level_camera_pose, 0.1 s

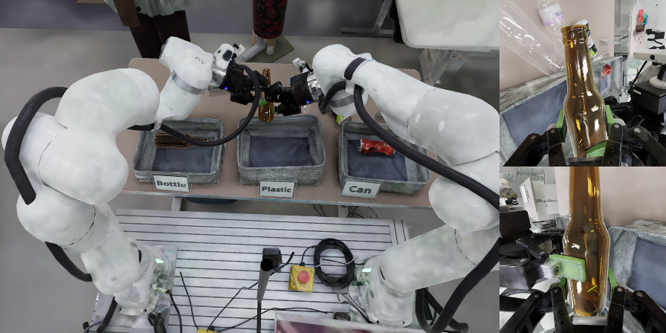R 44 849 627, -82 57 3, 57 82 -3, 54. L 50 846 664, 82 57 -3, 57 -82 -2, 54. Camera 1046, 0 90 44, 100 0 0
R511712407418557503557582497054 L512712416582557497557418498054

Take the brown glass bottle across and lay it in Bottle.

R511712407418557503557582497035 L513712416582558497558418498035
